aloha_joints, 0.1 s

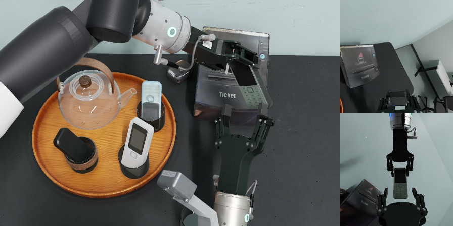R joints 5 14 -44 -94 -33 22 -55, 490 -92 251, 91 -14 40, -39 -66 65, 70. L joints -86 22 78 -67 -140 53 23, 552 -82 303, 17 -75 -64, -40 -65 65, 47. Camera 96 16 848, 54 2 -84, 4 -100 0
[-1.501, 0.387, 1.358, -1.169, -2.450, 0.923, 0.403, 0.67, 0.083, 0.238, -0.773, -1.636, -0.581, 0.378, -0.961, 1.00]

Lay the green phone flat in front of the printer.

[-1.501, 0.387, 1.359, -1.169, -2.451, 0.923, 0.403, 0.04, 0.155, 0.273, -0.751, -1.587, -0.571, 0.321, -0.923, 1.00]
